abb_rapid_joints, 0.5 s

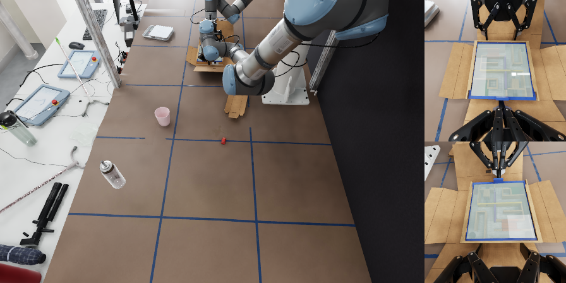R joints 45 -84 88 -37 130 -20, 434 -376 25, -1 34 -94, 100 -3 -2, 87. L joints -26 -158 -51 -123 -112 12, 440 -181 39, -2 -32 -95, -100 1 2, 2. Camera 372 1111 1020, 2 -57 -82, -100 -3 -1
T_ROB_R: MoveAbsJ [44.6,-84.0,87.8,-37.2,129.6,-19.8], vmax, fine, tool0;
T_ROB_R: g_MoveTo 87.2;
T_ROB_L: MoveAbsJ [-25.8,-158.4,-51.0,-122.9,-112.3,12.2], vmax, fine, tool0;
T_ROB_L: g_MoveTo 2.0;

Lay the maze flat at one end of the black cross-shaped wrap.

T_ROB_R: MoveAbsJ [43.8,-84.0,88.2,-36.9,128.0,-20.0], vmax, fine, tool0;
T_ROB_R: g_MoveTo 87.3;
T_ROB_L: MoveAbsJ [-25.3,-158.0,-50.8,-125.1,-111.2,12.3], vmax, fine, tool0;
T_ROB_L: g_MoveTo 1.6;
